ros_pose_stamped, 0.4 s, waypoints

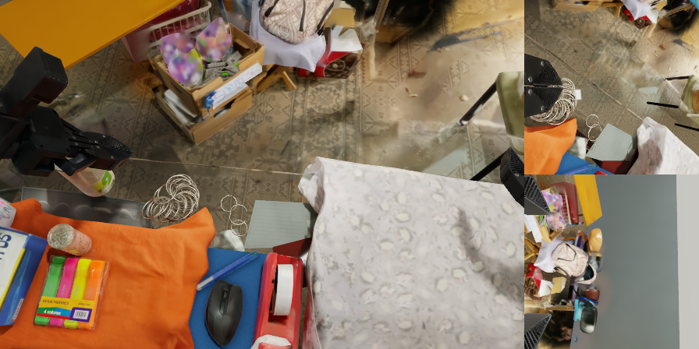R 482 -336 250, 93 26 -26, 27 -96 1, 103. L 429 295 188, 30 -49 -82, -84 -54 1, 1. Camera 169 40 750, 40 4 -91, 9 -100 0
right_pose: {position: {x: 0.4821, y: -0.3362, z: 0.2501}, orientation: {x: -0.784, y: -0.111, z: -0.605, w: 0.082}}
right_gripper: {position: 0.1030}
left_pose: {position: {x: 0.4291, y: 0.2954, z: 0.1876}, orientation: {x: 0.837, y: -0.456, z: 0.261, w: 0.151}}
left_gripper: {position: 0.0013}

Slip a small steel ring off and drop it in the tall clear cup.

left_pose: {position: {x: 0.4357, y: 0.3867, z: 0.1695}, orientation: {x: 0.882, y: -0.407, z: 0.215, w: 0.103}}
left_gripper: {position: 0.0000}
